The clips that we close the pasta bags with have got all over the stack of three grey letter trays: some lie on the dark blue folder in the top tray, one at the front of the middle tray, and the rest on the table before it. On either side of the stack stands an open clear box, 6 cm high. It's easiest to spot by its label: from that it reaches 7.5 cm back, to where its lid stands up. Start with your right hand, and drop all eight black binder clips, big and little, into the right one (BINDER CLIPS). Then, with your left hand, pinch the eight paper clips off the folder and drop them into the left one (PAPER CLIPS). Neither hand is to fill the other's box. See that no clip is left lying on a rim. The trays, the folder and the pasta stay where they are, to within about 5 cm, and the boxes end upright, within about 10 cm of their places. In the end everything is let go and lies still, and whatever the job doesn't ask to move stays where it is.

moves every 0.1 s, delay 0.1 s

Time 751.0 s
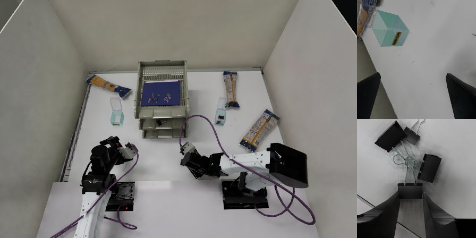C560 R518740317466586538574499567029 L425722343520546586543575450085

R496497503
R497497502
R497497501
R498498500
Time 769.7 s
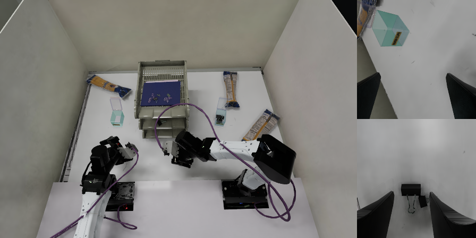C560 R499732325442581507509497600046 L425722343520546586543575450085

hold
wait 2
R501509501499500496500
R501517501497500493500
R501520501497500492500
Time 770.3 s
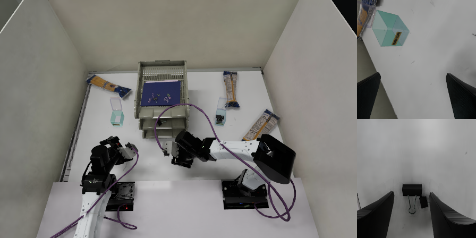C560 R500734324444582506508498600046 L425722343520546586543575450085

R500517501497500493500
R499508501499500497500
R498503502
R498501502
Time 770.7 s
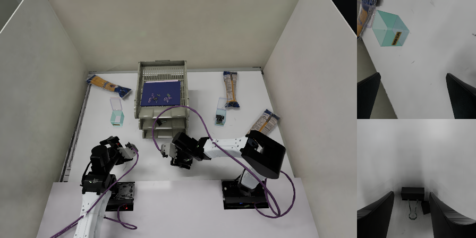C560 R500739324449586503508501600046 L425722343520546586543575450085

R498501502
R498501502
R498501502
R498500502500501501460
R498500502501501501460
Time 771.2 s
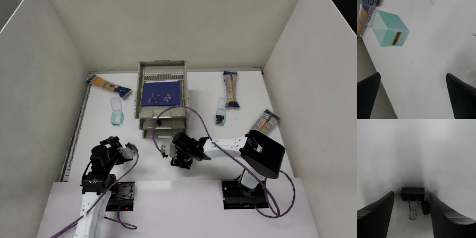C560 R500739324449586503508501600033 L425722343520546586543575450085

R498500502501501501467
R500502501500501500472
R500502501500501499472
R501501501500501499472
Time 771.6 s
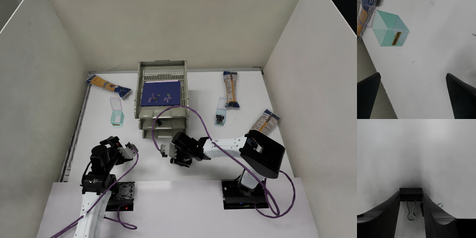C560 R499739324448585503507501600029 L425722343520546586543575450085

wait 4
R501496501501500501490
R500491501502500503490
R500487501502500504490
R500484501503500505490
R501474503505502508490
R503467505506504509490
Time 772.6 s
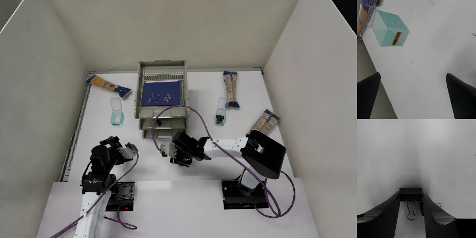C560 R499737325446584504508500600029 L425722343520546586543575450085

R512451514509512513490
R520440523511520516490
R536438537511531516490
R547441548510539516490
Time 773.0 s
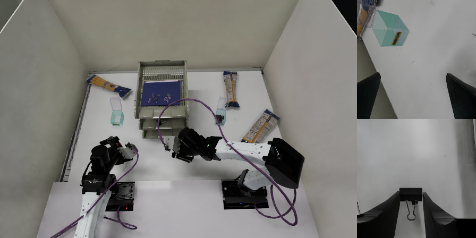C560 R499721330435573519518491598029 L425722343520546586543575450085

R559456556507545513490
R566469559503549510490
R570479560500551509490
R570483561499553509490
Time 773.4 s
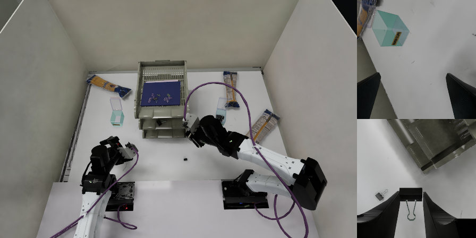C560 R515704348439559554559488580029 L425722343520546586543575450085

R569484563499553510490
R566480566500553511490
R563486571500551511490
R561495573499549510490
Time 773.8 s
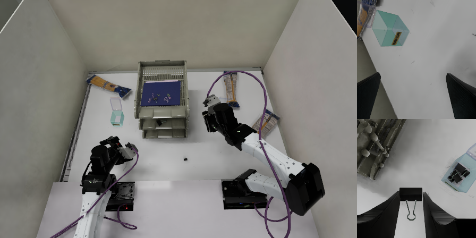C560 R539701370476558578595496532029 L425722343520546586543575450085

R553513567497543508490
R545525562496537506490
R530527547497527504490
R520524535497519502490
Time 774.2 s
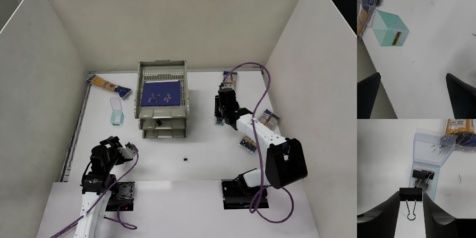C560 R554713387506567574600499494029 L425722343520546586543575450085

R511512523500512501490
R507503518503509501490
R505498514504506501490
R506496512504505501490
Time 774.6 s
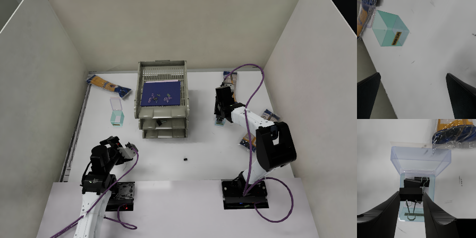C560 R555719391510571570599498487029 L425722343520546586543575450085

R505493511504505500490
R504491510504504500490
R503489509505503500490
R504490508504503500490
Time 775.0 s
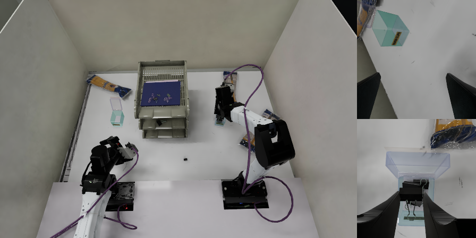C560 R556720392512571570599498485029 L425722343520546586543575450085

R504490507504503500490
R504491507504503500490
R503491506504503500490
R503493505503502501490
R502495503
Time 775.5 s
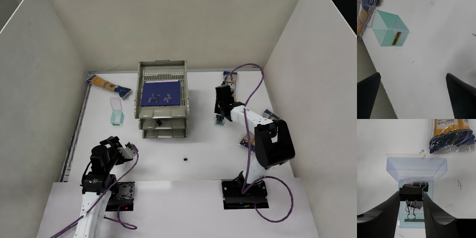C560 R556719393513569571599498483029 L425722343520546586543575450085

R501496502
R500497501
R499498500
R499498500
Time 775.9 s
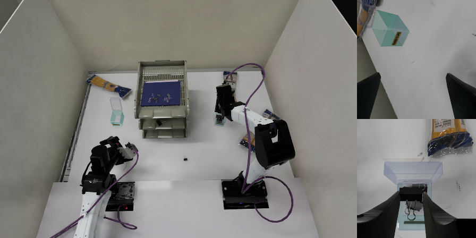C560 R557719394514569571598499482029 L425722343520546586543575450085

R499498500
R499498499
R499498499
R499498499
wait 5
R500502499
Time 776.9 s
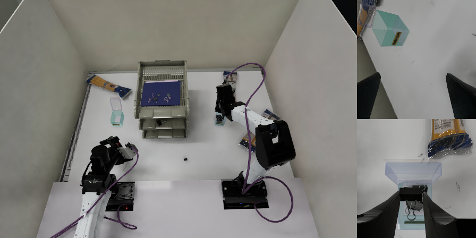C560 R557718394513568572598499482029 L425722343520546586543575450085

R500502499
R499502499500500500514
R499502499500500500512
R499502499499500500512
R501502500
R501502500
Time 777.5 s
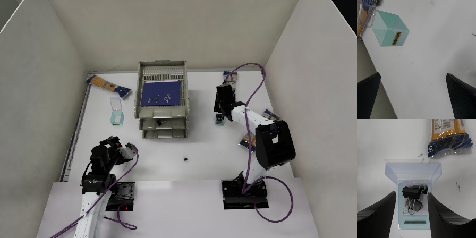C560 R557718394513568572598500482040 L425722343520546586543575450085

hold
R497492493502499501500
R496483487504499502500
R485470466507497506493
R474464445507495508493
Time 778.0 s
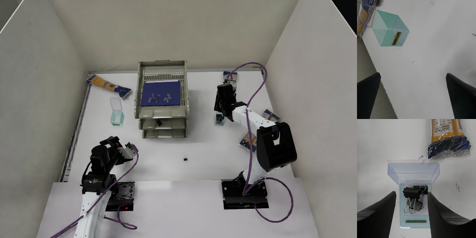C560 R557714393512565575598502482040 L425722343520546586543575450085

R459478425502490509495
R452494418498488509500
R452518415491487506500
R454534414486486504500
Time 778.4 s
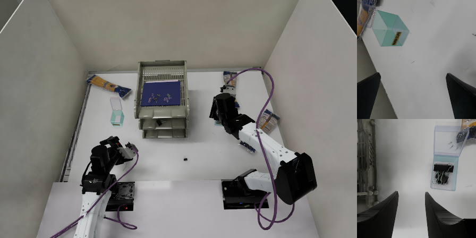C560 R539699371490556582598518499034 L425722343520546586543575450085

R453540417483487502500
R453540420483487501500
R452544427483490498500
R452550432483492495500
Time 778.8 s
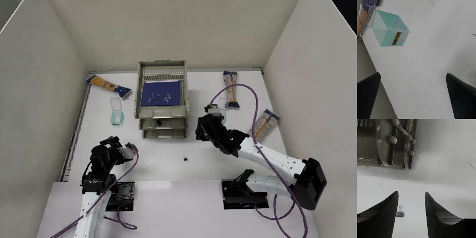C560 R518705346468564570595527518034 L425722343520546586543575450085

R464565449484498487500
R475572463485502481500
R490559483491505482500
R497542494495506485500
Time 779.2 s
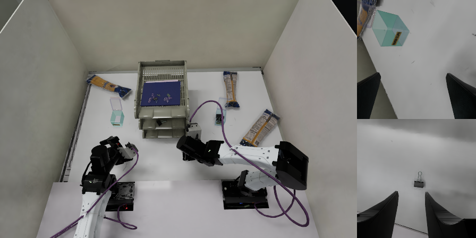C560 R508723331473578556596518521034 L425722343520546586543575450085

R502525500499505490500
R503517502501504493500
R504512502501502494500
R505508502502501495500
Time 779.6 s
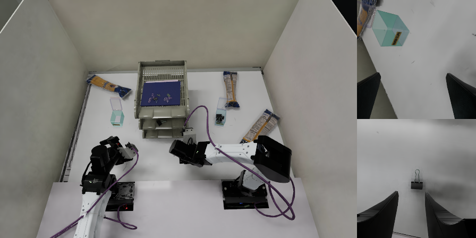C560 R507731330482583553598512516034 L425722343520546586543575450085

R504506502502501495500
R504506502502500495500
R505506501502500495500
R505506502502500495500
R504504501502500496500
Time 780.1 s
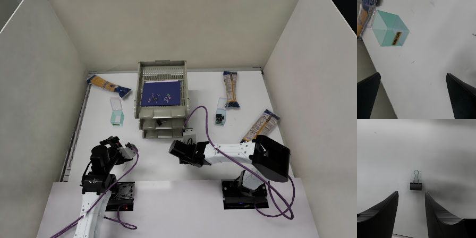C560 R507732330483583553598510516034 L425722343520546586543575450085

R503503501502500497500
R502501500
hold
hold
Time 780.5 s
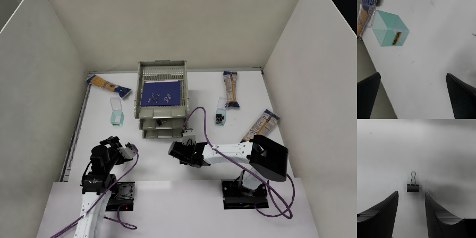C560 R508733331485582555598508516034 L425722343520546586543575450085

hold
hold
R500502499498503498500
R498504500497507496500
R498507500497506495500
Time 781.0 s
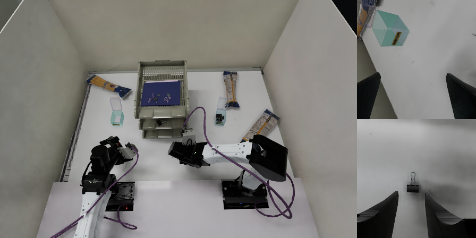C560 R507733331486582555599507515034 L425722343520546586543575450085

R501511499497505495500
R506513497498503495500
R506513498498502495500
R504510499498501495500
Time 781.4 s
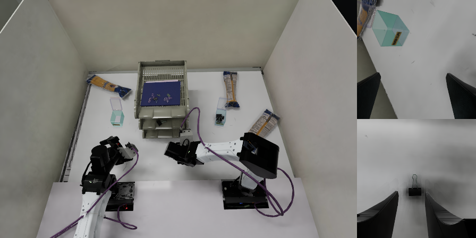C560 R507736331492584553599502511034 L425722343520546586543575450085

R502509499499501496500
R502506499
R502505499
R502504499
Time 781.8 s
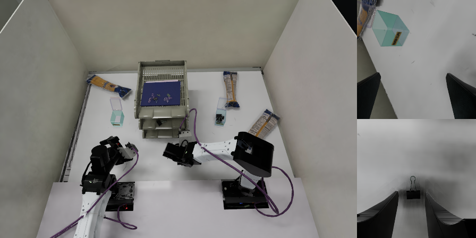C560 R507739331496585553599499510034 L425722343520546586543575450085

R502505500
R502505500
R502503500
R501503500500501500466
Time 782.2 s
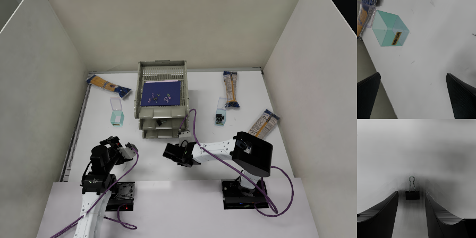C560 R507739331496585552599498510034 L425722343520546586543575450085

R501502500500501500466
R501502500500501501479
R501502500500500500484
R502502499500500500484
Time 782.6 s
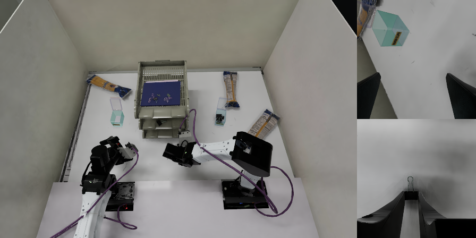C560 R507740331496585553599498510017 L425722343520546586543575450085

R503502499499500500484
R503498499
R503494499
R504494499
R504495499
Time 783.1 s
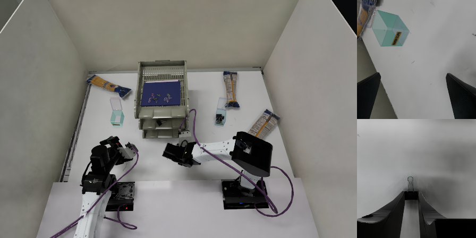C560 R507740331496585553599499510017 L425722343520546586543575450085

R503494499
R502494499
R502494499
R502494499
R501494500
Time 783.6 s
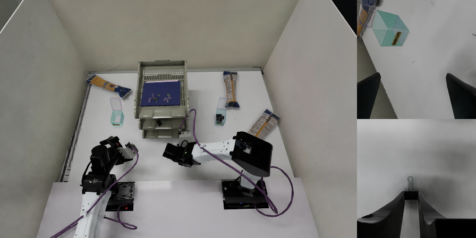C560 R507740331497585552599498510017 L425722343520546586543575450085

R500494500
R499496500
R498498500
R498500500
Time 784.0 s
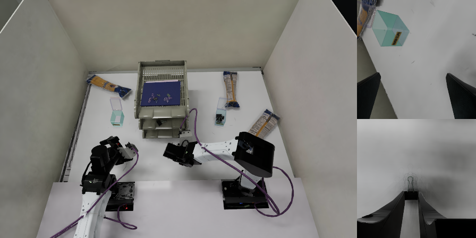C560 R508738330496585552599498510017 L425722343520546586543575450085

R498500499
R498500499
R498500500
hold
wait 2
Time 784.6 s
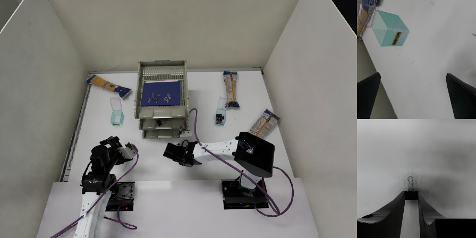C560 R507738330496585552599499510017 L425722343520546586543575450085

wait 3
R500497500501500501490
R499493500501500502490
R500481500503499506490
R500471500504498508490
R510449503506497513490
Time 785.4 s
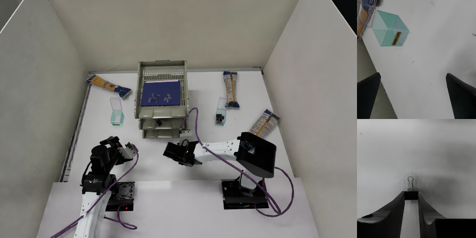C560 R506735331493585553599502510017 L425722343520546586543575450085

R523437505507496514490
R548443517508499508490
R567455526507502502490
R578483541503507491490
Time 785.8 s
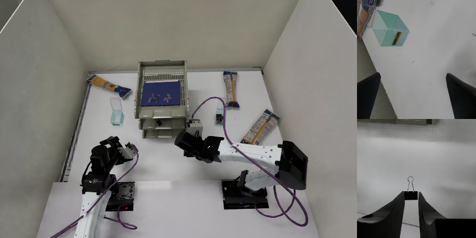C560 R511712336475575562597523511017 L425722343520546586543575450085

R579501549499509484490
R569511557496509483490
R558510562495508485490
R547508569496506489490
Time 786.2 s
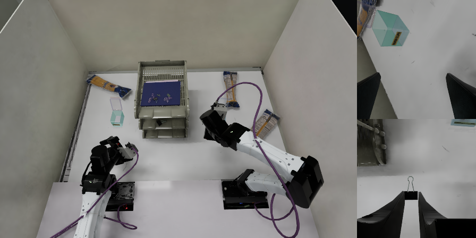C560 R536707353494575566599514493017 L425722343520546586543575450085

R540507575497504492490
R531519568496501494490
R523528559495499495490
R510531541495497497490
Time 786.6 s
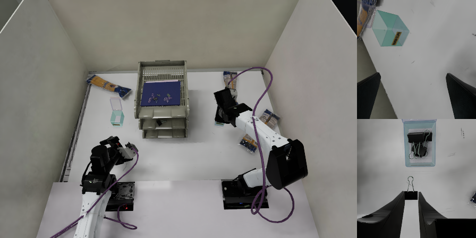C560 R553711374510580559598503479017 L425722343520546586543575450085

R500528529495495498490
R496518519498496499490
R495511515500497500490
R495506511
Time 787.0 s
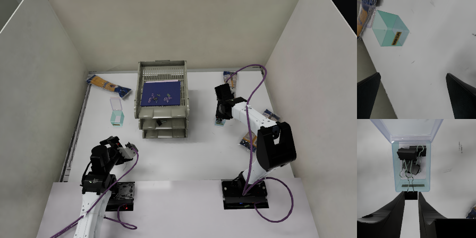C560 R555720381512584552598498481016 L425722343520546586543575450085

R495503509
R496502508
R496502508
R496503508
R496503507
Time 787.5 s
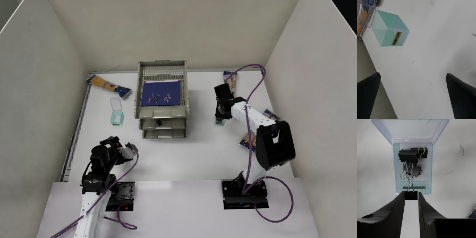C560 R555720382511584553598498482016 L425722343520546586543575450085

R496503506
R497501504
R498500502
hold
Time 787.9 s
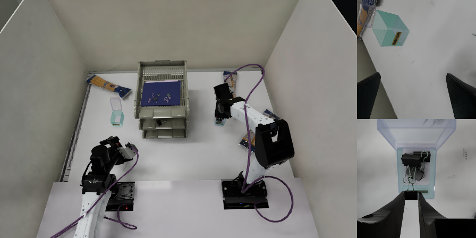C560 R554721383510584554598499483016 L425722343520546586543575450085

hold
hold
hold
R501501500499500500514
R501500500499500500513
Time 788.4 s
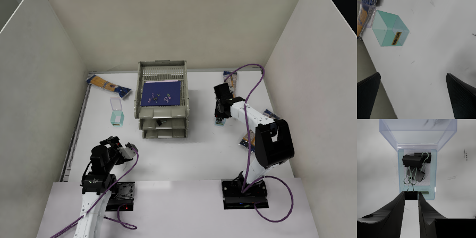C560 R554721383510583554598499483017 L425722343520546586543575450085

R501501499499500500512
R501501498
R501502497
R501501497
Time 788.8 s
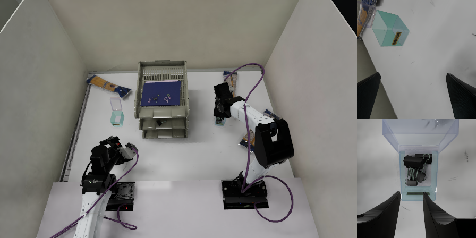C560 R554721384510583554599500483029 L425722343520546586543575450085

R501501497
R501490497504499500500
R500479498508499500500
R497453493519497500508
R495430488530496499508
R481422472539491498506
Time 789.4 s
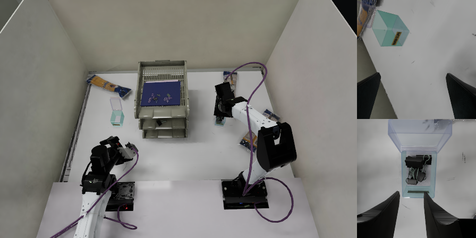C560 R554712382508577563599502485036 L425722343520546586543575450085

R468423463545487497500
R452456455539482497500
R444484453532480496500
R439506455525480497500
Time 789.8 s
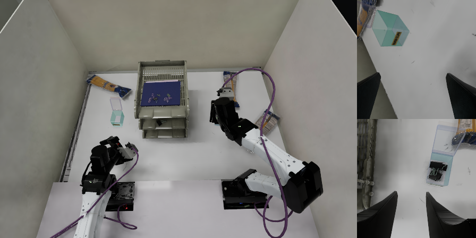C560 R541694369492550586600504507036 L425722343520546586543575450085

R436515455521480498500
R436508454519481504500
R436500452518481510500
R433493453516483516500
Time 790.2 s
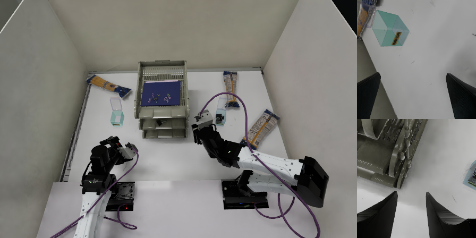C560 R518701352467536587593496537036 L425722343520546586543575450085

R431491454513484519500
R427487480511494522500
R425486503509502524500
R439487535507512522500
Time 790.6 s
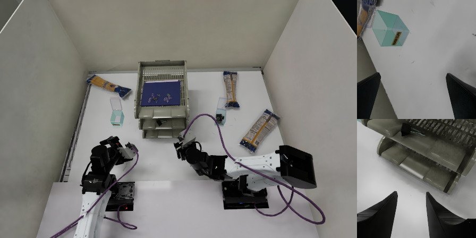C560 R495704338447524581584499555036 L425722343520546586543575450085

R450481552506516523500
R472476551506516521500
R487480541505513516500
R495486523504509511500
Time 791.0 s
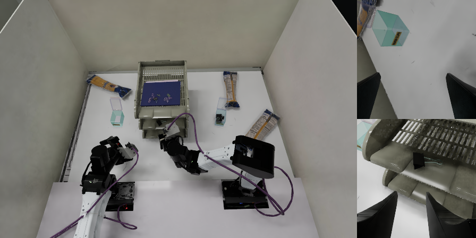C560 R480706354457513589590508543036 L425722343520546586543575450085

R496488515503506508500
R498490509502504507500
R500491506502503505500
R501492504501503505500
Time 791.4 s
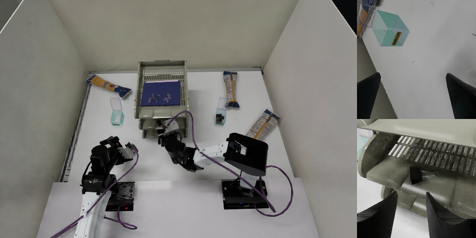C560 R479705356458511590591511540036 L425722343520546586543575450085

R501493502501502504500
R500493502501502504500
R501493502501502504500
R500494502501502504500
R500495501501502503500
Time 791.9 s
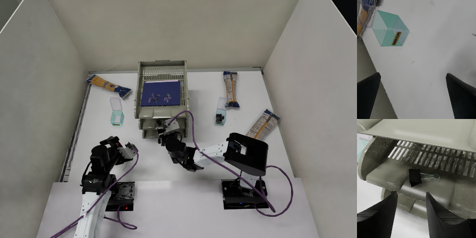C560 R479704357459509591591513540036 L425722343520546586543575450085

R500497501
hold
hold
hold
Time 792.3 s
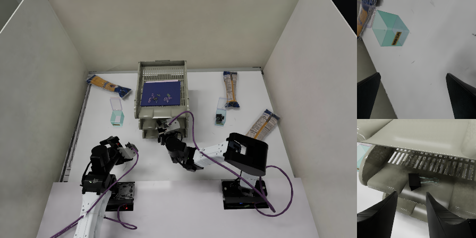C560 R479702357461508592591514538036 L425722343520546586543575450085

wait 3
R497502505
R494503509499501499500
R490505514499502498500
R490507517499502497500
R491512517498502496500
